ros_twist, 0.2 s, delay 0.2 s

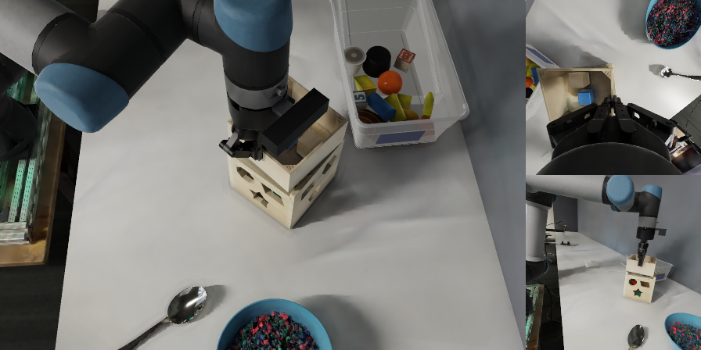R 555 -237 201, 0 1 -100, -74 -67 0, 5. Camera 542 -604 841, 2 45 -89, 100 -6 -1

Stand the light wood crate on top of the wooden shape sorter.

twist: {linear: {x: -0.001, y: 0.000, z: 0.049}, angular: {x: 0.00, y: 0.00, z: 0.00}}
gripper: {position: 0.075}
